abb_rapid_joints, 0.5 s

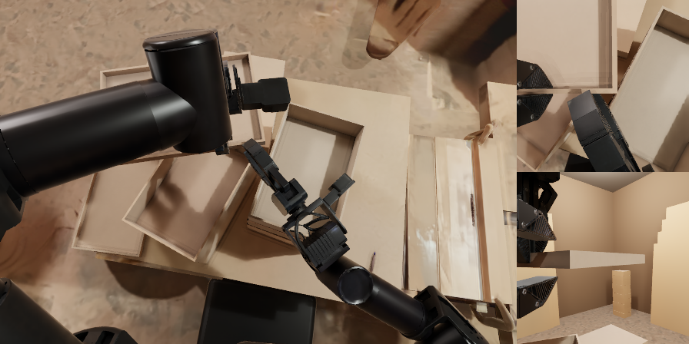R joints -28 -32 59 -130 -118 -23 -20, 453 111 460, 67 74 1, 1 0 -100, 43. L joints 32 155 48 -100 83 63 -48, 446 170 467, 0 0 -100, -95 -32 0, 6. Camera 215 49 1096, 28 5 -96, 18 -98 0
T_ROB_R: MoveAbsJ [-27.8,-31.9,58.5,-129.7,-118.4,-23.2,-19.8], vmax, fine, tool0;
T_ROB_R: g_MoveTo 43.4;
T_ROB_L: MoveAbsJ [32.5,154.8,47.8,-100.4,83.1,63.4,-48.0], vmax, fine, tool0;
T_ROB_L: g_MoveTo 5.6;

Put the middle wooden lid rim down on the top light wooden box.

T_ROB_R: MoveAbsJ [-28.9,-30.4,58.8,-128.1,-118.6,-22.9,-20.3], vmax, fine, tool0;
T_ROB_R: g_MoveTo 43.8;
T_ROB_L: g_MoveTo 0.0;
